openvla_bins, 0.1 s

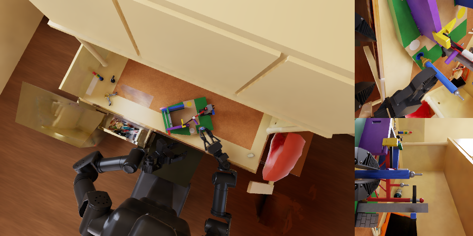R 149 72 1024, -54 -84 5, 84 -54 6, 16. L 34 181 1040, 76 -24 60, 63 47 -62, 70. Camera 1126, 0 -12 -99

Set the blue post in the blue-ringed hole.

128 128 129 128 128 128 0 128 128 128 128 128 128 190
